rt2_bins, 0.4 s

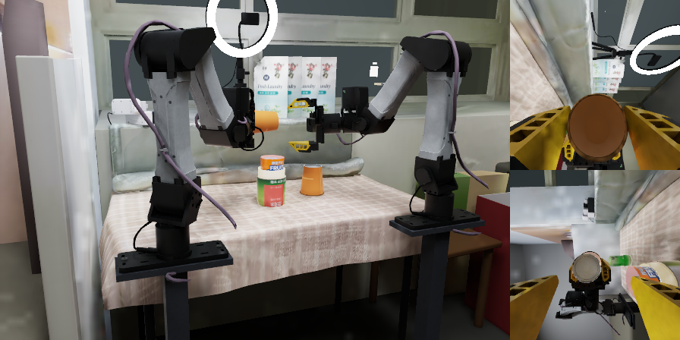R 339 -85 215, 42 91 -5, -4 -4 -100, 94. L 348 54 226, 91 -40 -1, 2 1 100, 69. Camera -745 411 353, 92 -33 -22, -33 -94 0

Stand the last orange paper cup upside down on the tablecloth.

0 129 135 129 128 128 128 1 128 128 128 128 128 128 70
